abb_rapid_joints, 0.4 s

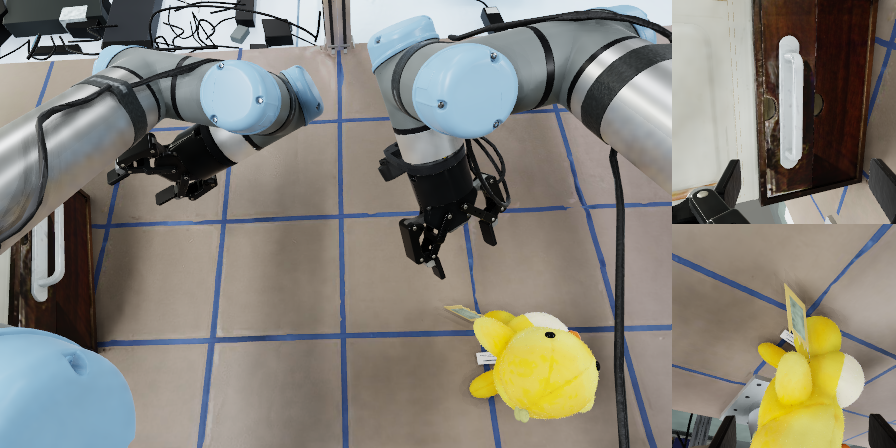R joints 105 -73 91 -70 -100 -12, 379 -184 202, -56 -33 -76, 51 -86 0, 88. L joints -106 -120 -84 -120 142 -60, 505 307 222, -24 90 -37, 9 -36 -93, 88. Camera 175 -24 784, 42 3 -91, -2 -100 -5
T_ROB_R: MoveAbsJ [105.0,-73.1,91.0,-69.9,-99.9,-11.7], vmax, fine, tool0;
T_ROB_R: g_MoveTo 87.8;
T_ROB_L: MoveAbsJ [-106.2,-119.6,-83.6,-119.9,142.4,-60.5], vmax, fine, tool0;
T_ROB_L: g_MoveTo 87.8;

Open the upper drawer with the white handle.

T_ROB_R: MoveAbsJ [104.8,-75.3,99.2,-76.5,-101.3,-13.9], vmax, fine, tool0;
T_ROB_L: MoveAbsJ [-102.4,-116.8,-91.7,-111.2,145.3,-56.4], vmax, fine, tool0;
T_ROB_L: g_MoveTo 46.6;
